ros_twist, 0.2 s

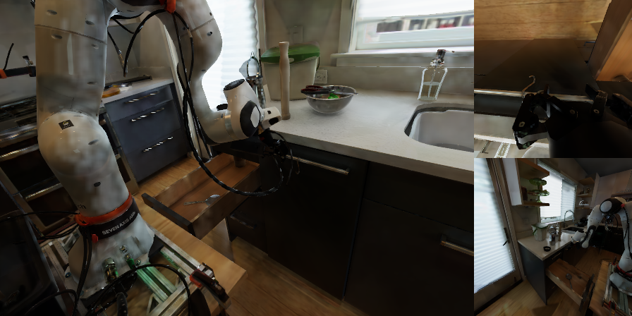R 545 -127 -99, 39 -10 -92, 3 100 -9, 85. Camera -100 -567 370, 62 61 -50, 64 -76 -13

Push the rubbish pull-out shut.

twist: {linear: {x: 0.025, y: 0.000, z: 0.000}, angular: {x: 0.00, y: -0.01, z: 0.02}}
gripper: {position: 0.085}
